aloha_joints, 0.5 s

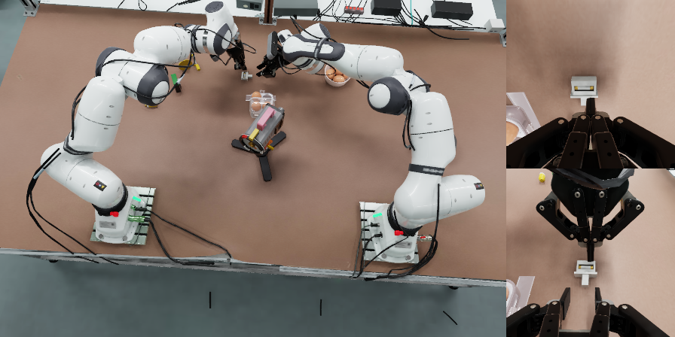R joints 15 63 29 -71 25 149 -85, 641 26 52, 0 69 -72, 100 -1 0, 36. L joints -27 52 -3 -77 -18 137 -108, 652 96 55, 2 -28 -96, 100 -1 2, 0. Camera -302 10 1276, 36 1 -93, 6 -100 1
[-0.474, 0.903, -0.060, -1.341, -0.313, 2.385, -1.877, 0.00, 0.256, 1.108, 0.504, -1.246, 0.431, 2.597, -1.487, 0.41]

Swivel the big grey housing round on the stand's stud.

[-0.473, 0.861, -0.058, -1.370, -0.310, 2.345, -1.888, 0.01, 0.256, 1.108, 0.504, -1.246, 0.431, 2.597, -1.487, 0.41]
